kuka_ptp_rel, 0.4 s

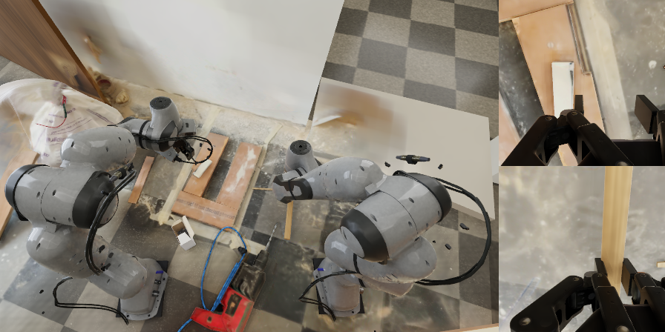R joints -31 -7 59 -158 9 152 28, 339 -227 75, -3 -4 -100, 17 98 -5, 23. L joints -29 4 13 -135 -2 139 19, 485 244 146, 0 -1 -100, 57 82 -1, 59. Camera -118 -38 1192, 46 0 -89, -2 -100 0

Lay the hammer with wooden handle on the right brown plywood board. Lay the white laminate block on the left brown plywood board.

R: PTP_REL {A1 -2.00, A2 3.42, A3 4.04, A4 7.72, A5 -6.00, A6 -5.39, A7 6.06}
R: GRIP(0.0)
L: PTP_REL {A1 -0.04, A2 0.38, A3 -0.03, A4 0.25, A5 0.01, A6 0.16, A7 -0.21}
L: GRIP(59.0)
